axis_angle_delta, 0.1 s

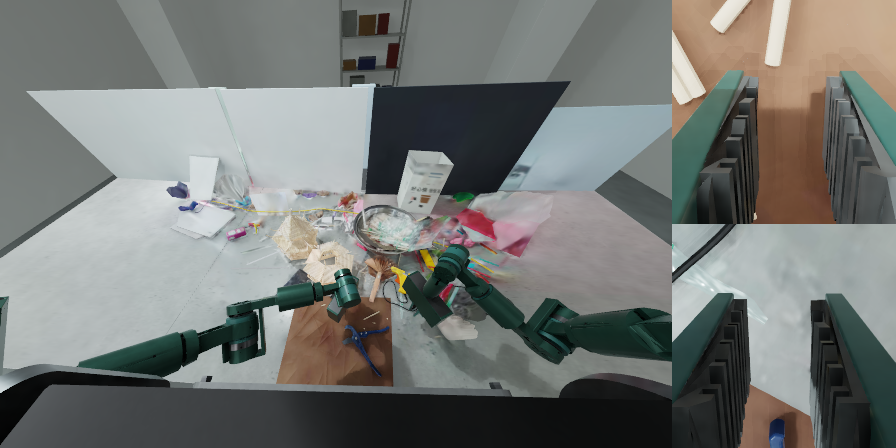R 297 -257 98, 0 0 -100, -91 -42 0, 16. L 323 6 33, 0 0 -100, 85 -52 0, 17. Base. Camera 59 0 844, 67 5 -74, 2 -100 -4

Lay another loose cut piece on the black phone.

right gripper: 1.6
left position: 0.1 0.0 -0.2; rotation: 0.04 -0.41 0.91 0.7; gripper: 1.8
base: 0.0 0.0 0.0
